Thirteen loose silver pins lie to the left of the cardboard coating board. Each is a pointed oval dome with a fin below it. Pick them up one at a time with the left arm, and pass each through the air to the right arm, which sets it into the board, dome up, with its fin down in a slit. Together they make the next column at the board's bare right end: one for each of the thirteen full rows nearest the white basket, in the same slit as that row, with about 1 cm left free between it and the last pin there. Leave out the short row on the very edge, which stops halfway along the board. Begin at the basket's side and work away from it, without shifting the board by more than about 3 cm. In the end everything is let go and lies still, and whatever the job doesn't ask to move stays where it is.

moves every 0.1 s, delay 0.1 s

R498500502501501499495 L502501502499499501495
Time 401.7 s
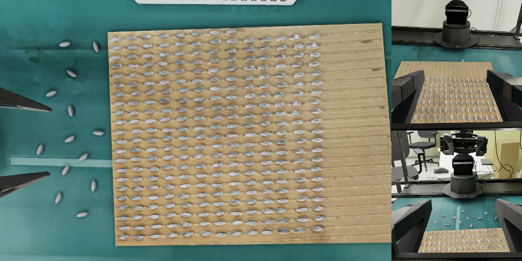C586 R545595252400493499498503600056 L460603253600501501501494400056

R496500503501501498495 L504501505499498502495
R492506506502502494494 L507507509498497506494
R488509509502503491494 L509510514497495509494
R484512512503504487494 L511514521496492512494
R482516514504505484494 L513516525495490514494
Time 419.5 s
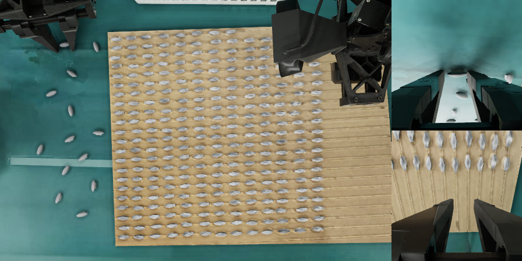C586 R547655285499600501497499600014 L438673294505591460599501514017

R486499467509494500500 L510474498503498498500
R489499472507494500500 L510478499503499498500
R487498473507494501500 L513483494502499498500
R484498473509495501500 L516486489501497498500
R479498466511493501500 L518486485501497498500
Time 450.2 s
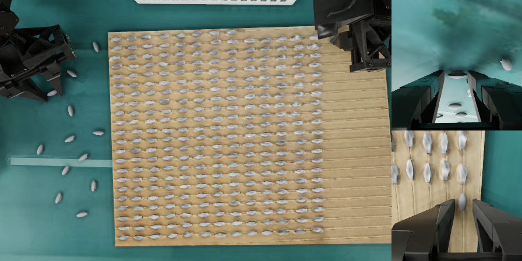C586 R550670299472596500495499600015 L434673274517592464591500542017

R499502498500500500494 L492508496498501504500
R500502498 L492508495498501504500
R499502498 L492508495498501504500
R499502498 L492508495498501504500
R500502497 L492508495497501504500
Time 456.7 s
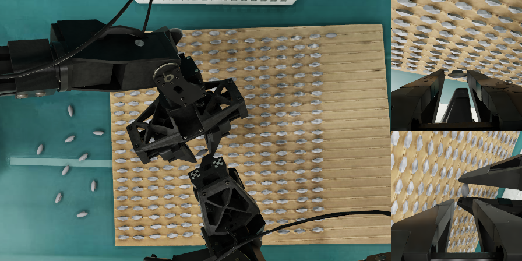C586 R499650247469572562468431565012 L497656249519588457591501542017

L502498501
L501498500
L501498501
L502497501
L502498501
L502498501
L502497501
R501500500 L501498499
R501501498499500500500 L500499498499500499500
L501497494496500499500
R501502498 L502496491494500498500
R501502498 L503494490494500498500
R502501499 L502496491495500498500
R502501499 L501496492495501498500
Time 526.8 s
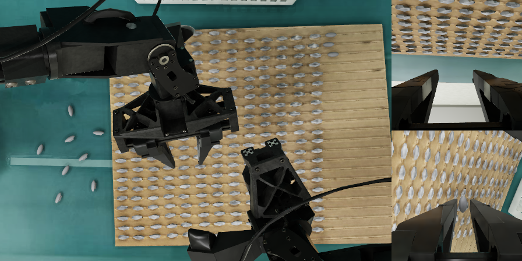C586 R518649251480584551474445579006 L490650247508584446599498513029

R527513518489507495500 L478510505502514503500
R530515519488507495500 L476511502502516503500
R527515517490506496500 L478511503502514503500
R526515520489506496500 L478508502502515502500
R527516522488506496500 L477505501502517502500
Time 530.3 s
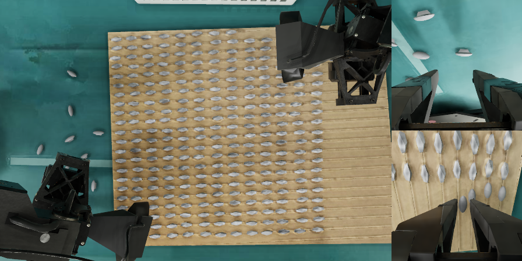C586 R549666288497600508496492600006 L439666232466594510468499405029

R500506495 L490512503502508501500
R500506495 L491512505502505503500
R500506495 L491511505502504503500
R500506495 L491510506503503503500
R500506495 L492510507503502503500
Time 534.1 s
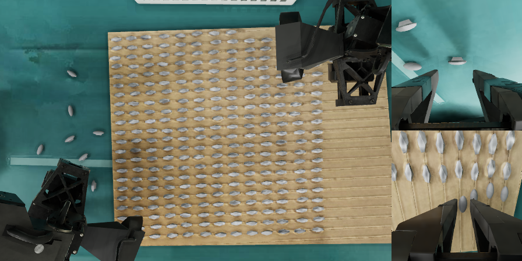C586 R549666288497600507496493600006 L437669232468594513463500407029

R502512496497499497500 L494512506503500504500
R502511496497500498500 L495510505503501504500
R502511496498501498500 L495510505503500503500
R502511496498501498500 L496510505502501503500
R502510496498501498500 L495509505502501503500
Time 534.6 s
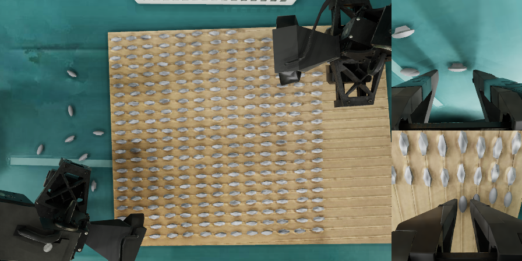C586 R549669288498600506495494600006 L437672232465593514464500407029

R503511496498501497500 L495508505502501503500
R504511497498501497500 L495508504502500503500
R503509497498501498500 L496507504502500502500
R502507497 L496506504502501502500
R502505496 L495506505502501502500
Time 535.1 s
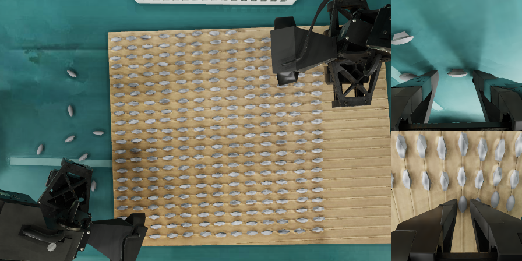C586 R549670288499600506495494600006 L437673232465592514464500407029

R502503496 L496505505502501502500
R502503497 L496506504502501502500
R502503497 L496506504502501502500
R501503497 L496506504502501502500
R501503497 L496506505502501502500
R501503497 L496506504
R500503498 L496506504
R501503498 L496506505502501502500
R500503497 L496505505
R500503497 L496506505502501502500
R501503498 L496506505502501502500
R501503498 L495506504502501503500
R500503497 L495505504502501502500
R501504498 L496506504
R501503498 L496506505502501502500
R500503498 L496506504
R500503497 L496506504
R500503497 L496506504
R500503498 L496506504
R501504497 L496506505502501502500
R501503497 L496506504
R501504497 L496506505
R500503498 L496506505502500502500
R500503497 L496506504
R501503498 L496506504
R500503497 L496506505502501502500
R500505497 L496506505502501502495
R502506497 L495506505502501502495
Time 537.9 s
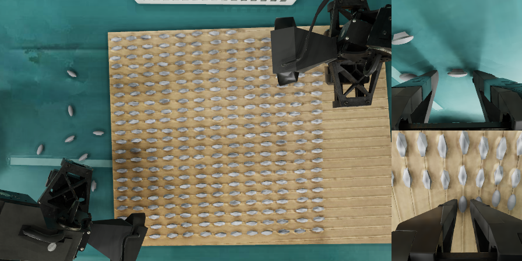C586 R549671288500600506495494600006 L437673232464592514464500407028

R502507497 L495506505502501502494
R504508497498500497500 L496506505502501502494
R504508496498500497500 L496506506502501502494
R503506496 L496506506502501502494
R503505497 L495506506502501502494
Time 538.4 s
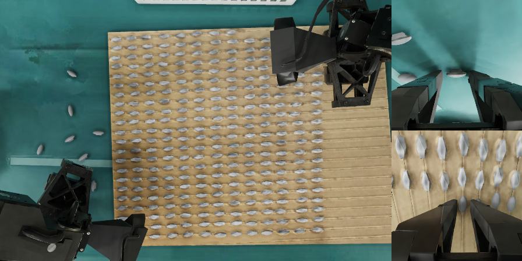C586 R549671288500600506495494600006 L437673231465593514464500407020

R502503497499500499500 L495506506502501502494
R501503498 L495506506502501503494
R502503497 L496506506502501502495
R502503497 L496505505502501502495
R502503497 L495506506502501502507
R503504497 L496506506502501502500
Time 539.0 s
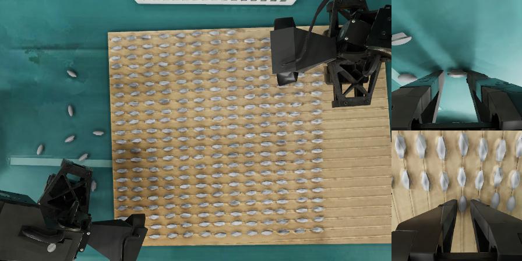C586 R549671288500600506495494600006 L437673231465593514464500407017

R502503497 L496506506502501503500
R502503497 L495505506502501503500
R503503497 L495506506502501502500
R502503497 L496506506502501502500
R502503497 L495506506502501502500
R502503497 L496505505502501502500
R502503497 L496506506502501502500
R502503497 L496506506502501502500
R502503497 L495506506502501502500
R502503497 L496506505502501502500
R502503497 L496506506502501502500
R502503497 L496506506502501502500
R502503497 L495506506502501502500
R502503497 L495506506502501502500
R502503497 L495506506502501502500
R502503498 L496506506502501502500
R502503498 L495506506502501502500
R502503498 L496505505502501502500
R502503498 L495506506502501502500
R502503498 L496506506502501502500
R502503498499501499514 L496506506502501502500
R501503498 L495506506502501502500
R501503498 L495506506502501503500
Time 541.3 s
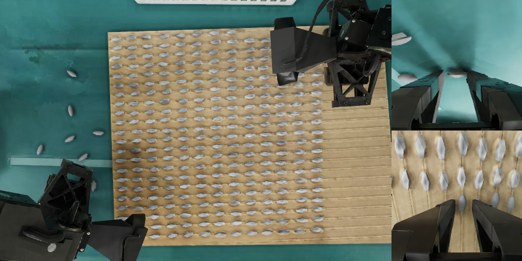C586 R549671288500600506495494600014 L437673231465593514464500407017

R502503497499500499494 L495506506502501502500
R502503498499500499495 L496506506502501502500
R501503498499500499494 L495506506502501502500
R502503498 L496506506502501502500
R502503499 L495506506502501502500
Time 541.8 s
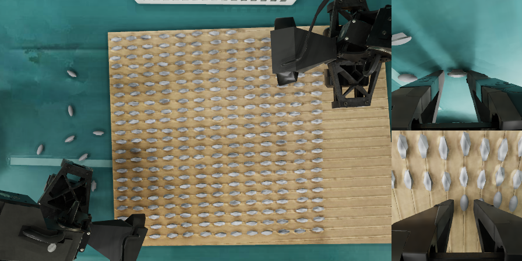C586 R549671287500600505496495600012 L437673231465593514464500407017

R501503500 L495506505502501502500
R501503500 L495506506502501502500
R501503500 L496506506502501502500
R501503499 L496506506502501502500
R502503500 L495506506502501503500
R500498500 L497499505502501501500
R498493501500499500500 L500494503
R497485500499500500500 L502485504501503500500
R493476500 L504479504501504500500
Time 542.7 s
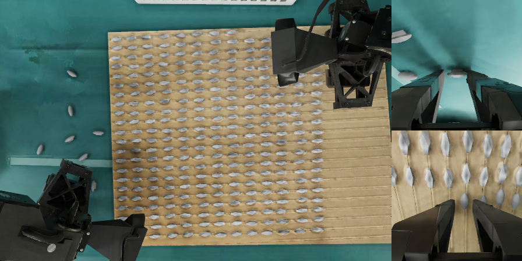C586 R550671287502600504496496600011 L436672231464592514464500407017

R488475498497502502500 L509482505502508501500
R483478497495503502500 L512487507502512502500
R479483493493505502505 L519491507502517502500
R476486491491506503505 L522495508503520502500
R474488488489507502500 L525497508503521502500
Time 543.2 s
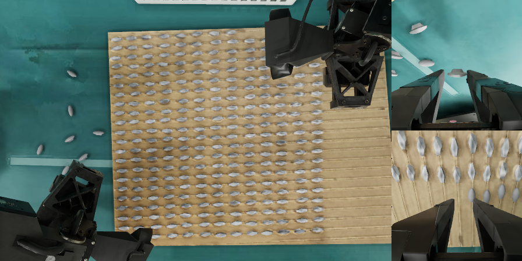C586 R546664284502600495502505600015 L443665233467592520448500415017

R472489487489507502500 L527497508503522502500
R471488486489507503500 L528497509503522502500
R472487485489507503500 L528497508503522502500
R471487484489507503500 L528497509503522502500
R471487483489507504500 L528497508503522502500
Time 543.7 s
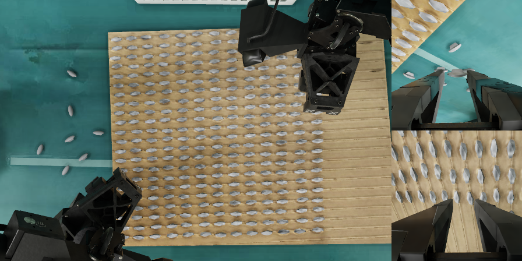C586 R538661279500598479512520597015 L454663235474592530425500434017

R470487481488507504500 L528497508503522501500
R469487481489507504500 L528497508504521501500
R469487479489506504500 L529496508504522501500
R469486479489506505500 L529497508504522501500
R469486477489506506500 L529496509503522501500
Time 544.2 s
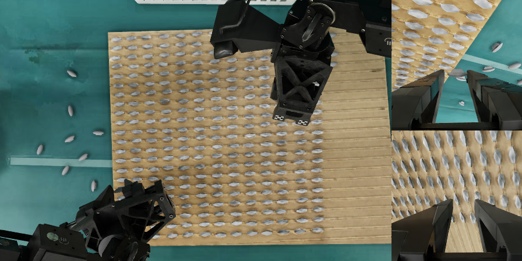C586 R527658271494593463522537590015 L467661237484591539407500462017

R468485477489507506500 L530496510503521500500
R467485476489507506500 L531496510503521500500
R466485475489507506500 L531496511504521500500
R467485473489506506500 L531496510504521500500
R466484473489506507500 L530496510504521500500
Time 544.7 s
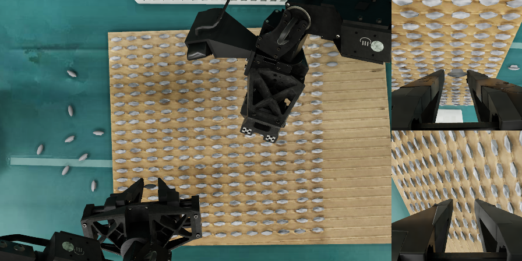C586 R516654261485585450530553580015 L479658238498590544400500495017

R466484473489506507500 L530496510503521500500
R469484475490506507500 L529496511503519500500
R476487483493504506500 L521498510503513500500
R479489485495503505500 L520498509503512499500
R481490486496503505500 L519498508503513500500
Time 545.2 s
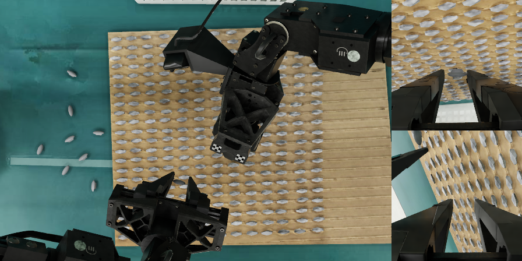C586 R507652252476576440534565568015 L490657240511589544403500523017

R482490486496503505500 L519497508503512500500
R486490490498501505500 L513498508502507500500
R488492492498500504500 L511499508502506500500
R488493492499500504500 L511499508502506500500
R488494491499500504500 L511499507502507500500
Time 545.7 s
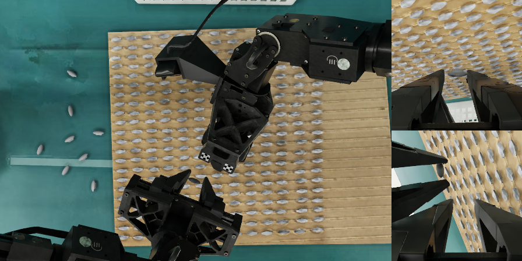C586 R503652248472573438535568564015 L496655241518589543407500537017

R489494491499500504500 L511499507502506499500
R490494493500500504500 L509499508502505500500
R491495494500499504500 L509500507502505500500
R493494495500499503500 L506500507502503500500
R494492496500499503500 L504501507
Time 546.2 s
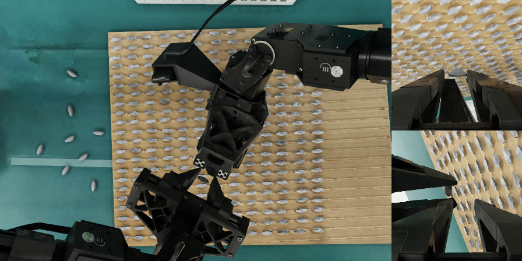C586 R501653246471572437535569564015 L498655241521589541410501544017

R495492498500499503500 L503500504
R495493499 L501500504
R495492499 L501500504
R495493499 L502500503
R495492499 L502500503
R495492499 L502500503
R495492499 L502500503
R495492499 L502500503
R495492499 L502500503
R495493499 L501501503
R496493499 L502500502
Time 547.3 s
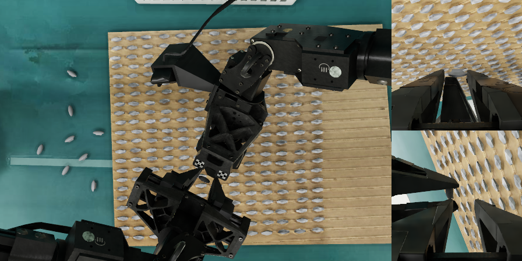C586 R501653246471572437534569564015 L499655241521589541410501544017

R497494499 L502500503
R496494499 L501501503
R497494499 L502500502
R497494500 L501501503
R497494499 L502500503
R497494499 L502500503
R497494499 L501501503
R497494499 L502500502
R497494500 L502500503
R497494499 L502501504
R497494498 L501501503
R497495499 L502500503
R498496499 L502500503
R499496499 L501500502
R498496499 L502500502
R498496500 L502500503
R498497499 L502499504
R498497497498500502500 L503497504502501499500
R498496497498500502500 L504496507504501498500
R498496497498500502500 L505494508505501497500
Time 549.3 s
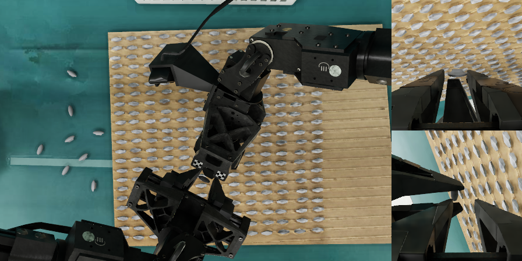C586 R500652246469571436532571563015 L499655241521588542410501544017

R499498497 L505493509506501497500
L505493510506500497500
R501499498 L505493509506500498500
L504494508505500498500
R502501499 L504495507505501498500
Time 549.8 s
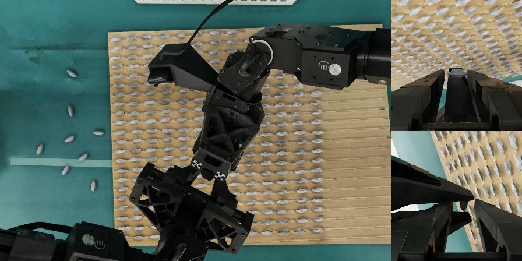C586 R499651245468569435532572562015 L500653244524585547410501545017

R501500500 L504496506504501498500
L503497506503501499500
R502501499 L503497505
R501500499 L503497506503501499500
L503497505503501499500
L503497506
L502497505
L503497505503501499500
L503497505
L503497505503501499500
L502498506
L502498506
L503498505503501499500
L502498506
L503497505
L503497505
L503497505
L502498506
L503497505
L502498505
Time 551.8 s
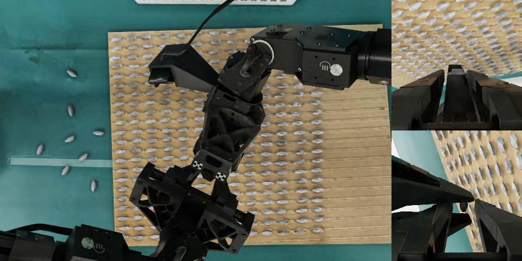C586 R499651245468569435531572562015 L501652244525584548410501544017

L502498505
L503498505
L503498505
L502498505
L502498505
L503498505
L502498506
R501500500500500499500 L502498506
R501501500 L502498505
L502497506
R500500502 L501498506
R500500501500500500495 L501498506
R499500502500500500495 L501499506
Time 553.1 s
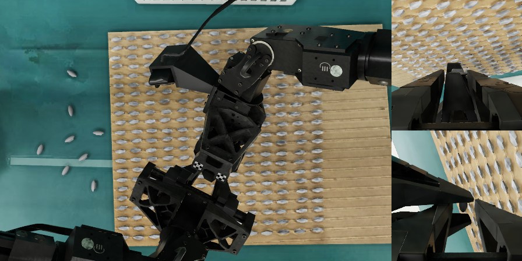C586 R500651245469570435532572562015 L501652244525584549411501545017

R499500502500500500495 L500499506
R500501501500500500495 L501498505
R499502502500500500495 L500499505
R499501502500500500495 L500498505
R499500501500500500495 L500497506
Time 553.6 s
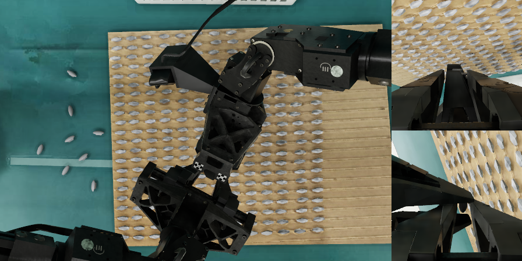C586 R500651245469570435532571562006 L501652244526583549411501545017

R499501501500500500495 L500498505
R498501502500501500495 L500498505
R498500502500501500507 L500498506
R498501501 L500499505
L500498505
L500498505
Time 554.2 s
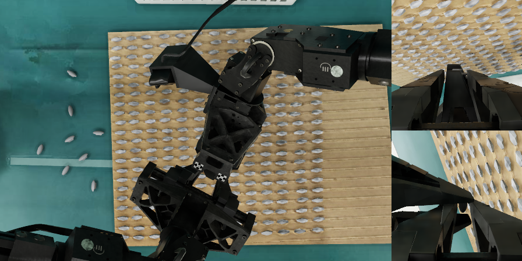C586 R500651245469570436532571562006 L501652244526583549411501545017

L500499506
R498501502 L500499504
R499501500 L500499505
L500499505
L500499505
L500499505
R499501501 L500499505
L500498505
L500498504
R498501502 L500498505
R499500501 L500499505
L501499505
L500498505
L501498504
L500499505501499501514
L500498505502500500512
L501498505501499500507
L501499503
L500500503
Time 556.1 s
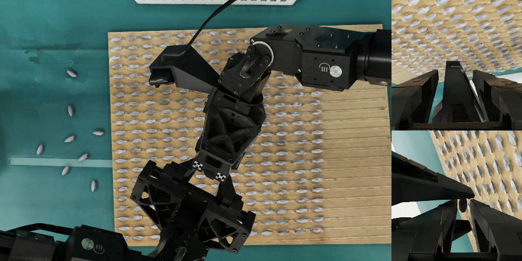C586 R500651245469570436533571562006 L501652245526583550411501545029

L500499502
R501495504 L500496499
R502490507500500501500 L499493494500501499500
R510488515502500500500 L493493496499501500500
R517487524503499499500 L488493498499502501500
R525489532506497499500 L479497507
R532496535508495497500 L473502514498501502500
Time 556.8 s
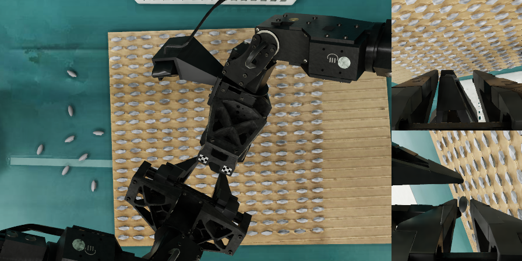C586 R503649249471572436532570564006 L499650245526583549411501545029

R527499526507496498500 L479503513
R528503524508495497500 L476505518499500502500
R532506525510493497500 L471509521499501502500
R535508529511493496500 L467510523498502502500
R526505522507496497500 L477507517
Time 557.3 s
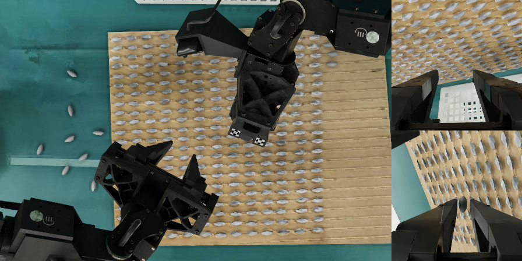C586 R514650260480580444529560575006 L488653251525585546412501547029

R527507520508495497500 L476508517499502502500
R530508522510493498500 L470511520498502503500
R535509526512492497500 L465512524498502503500
R526506520508496497500 L474509518498501503500
R525507518508496498500 L474511517498501503500
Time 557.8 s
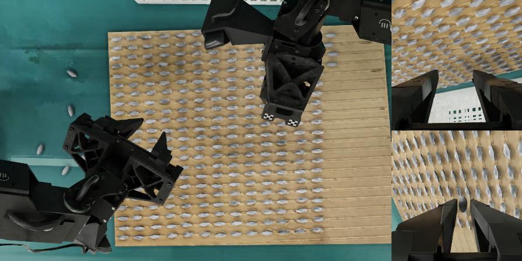C586 R524654269488588453523548585006 L477656259525587543413501549029

R529510517510494498500 L469513518498501503500
R533511521512493497500 L463514522497501504500
R525507515508495498500 L473511516498501503500
R524507514508495498500 L473511516498501503500
R527509515510494498500 L468513518498502504500
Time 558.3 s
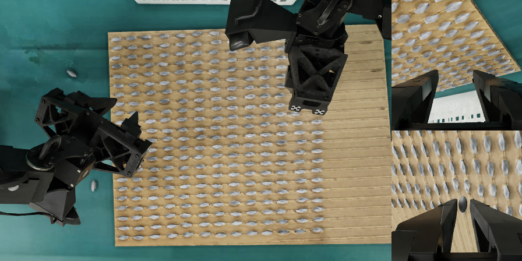C586 R533658275494593465516536592006 L467659266524589539414501551029

R531512516512493498500 L463515523497502504500
R523508512509495499500 L473513516498500503500
R522509510509495499500 L472513515498500503500
R525510509510493499500 L468514516497502504500
R527511508511492498500 L464515521497501504500
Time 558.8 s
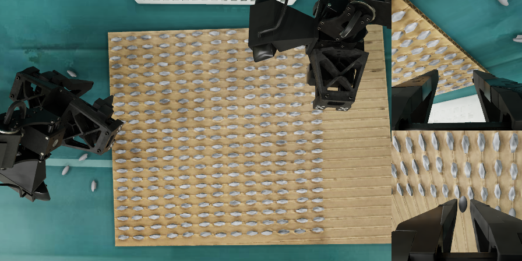C586 R541661280498598478507522597006 L456662274523590536415501553029

R525512507510493498500 L465516520497500504500
R522512506509494499500 L470516514497500504500
R519511503508494499500 L474515511497500504500
R514507501505495499500 L481512506498500503500
R512508500503497499500 L485513504498500503500
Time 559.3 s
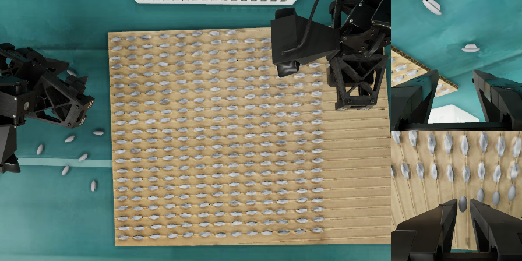C586 R549665283499600492498508600006 L445666282522592533416501554029

R512511499502498498500 L486515502498501504500
R511511499502498498500 L487515502498500504500
R510510499502498498500 L487516501498500505500
R509510499 L489515500499500504500
R508509498 L490514499499500504500
